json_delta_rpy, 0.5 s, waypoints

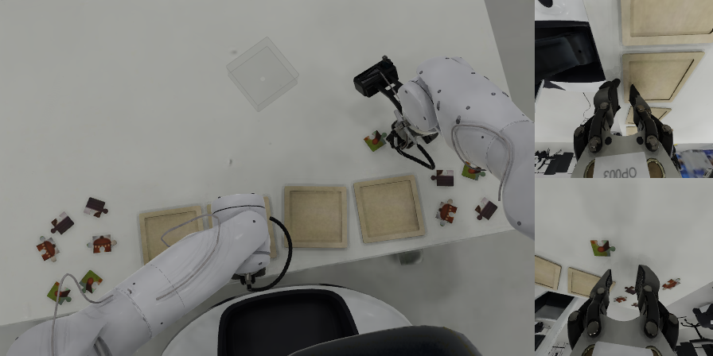R 495 -255 34, 4 3 -100, 40 -92 -1, 42. L 336 58 21, -1 0 -100, 100 -4 -1, 15. Camera 131 59 1392, 24 -4 -97, -18 -98 0

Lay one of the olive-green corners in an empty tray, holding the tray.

{"right": {"position": {"x": 9.0, "y": 33.4, "z": -5.7}, "rotation": {"roll": 0.8, "pitch": -1.5, "yaw": 0.0}}, "left": {"position": {"x": 3.2, "y": -0.3, "z": 4.3}, "rotation": {"roll": -0.1, "pitch": -0.4, "yaw": 0.2}, "grip": 0.14}}
